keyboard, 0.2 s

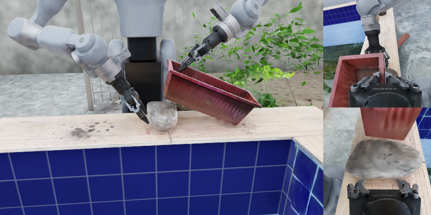R -55 393 870, 56 83 7, 13 0 -99, 78. L 61 232 927, -77 59 -24, -16 18 97, 14. Camera 420, 0 38 92, 100 1 0

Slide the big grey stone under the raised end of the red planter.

R> d10 w1 x1 L> x14
